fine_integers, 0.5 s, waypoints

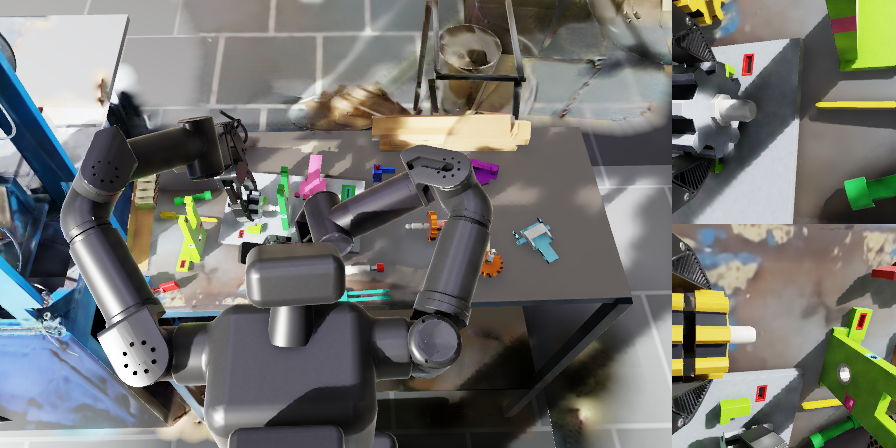R 335 96 25, 39 46 -80, 92 -11 38, 74. L 473 131 49, -19 -23 -95, 98 -11 -17, 74. Camera -323 -65 1276, 52 -1 -85, -2 -100 0
33475,9617,2468,-20747,-20597,-9767,7421,47301,13119,4922,22639,20594,-4682,7431

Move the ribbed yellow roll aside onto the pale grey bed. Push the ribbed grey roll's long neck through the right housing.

33455,9629,2492,-20674,-20688,-9748,6040,47287,12519,4722,22445,20243,-4023,6052
